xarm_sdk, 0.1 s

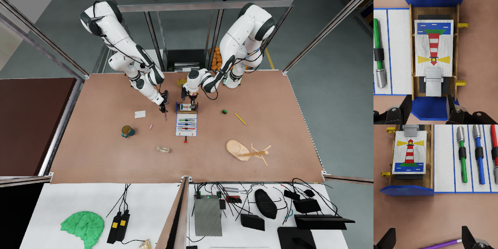R 363 -163 122, 0 36 -93, 100 -2 -1, 88. L 324 72 134, 0 0 -100, -100 4 0, 50. Camera 859 38 1039, -33 -2 -94, 0 100 -2
right.set_servo_cartesian([362.8, -163.2, 122.0, -179.5, -21.0, 88.7])
right.set_gripper_position(841)
left.set_servo_cartesian([324.2, 71.7, 134.2, -179.9, 0.1, -92.3])
left.set_gripper_position(477)

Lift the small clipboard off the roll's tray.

right.set_servo_cartesian([343.6, -175.2, 133.8, -180.1, -19.6, 87.8])
right.set_gripper_position(842)
left.set_servo_cartesian([324.0, 71.5, 134.0, -180.0, 0.1, -92.3])
left.set_gripper_position(478)
